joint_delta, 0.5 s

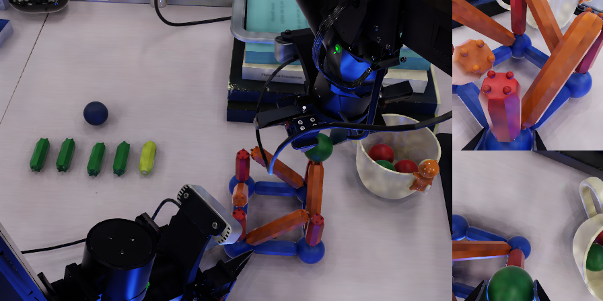R joints 28 116 104 -64 1 7, 390 -89 111, 20 10 -97, 37 -93 -2, 33. L joints -46 113 28 66 -2 2, 301 -2 20, 66 -65 -37, -70 -71 -1, 34. Camera -41 -26 609, 63 6 -77, 10 -100 0

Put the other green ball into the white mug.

R455520614394513548467 L501498500499501499466
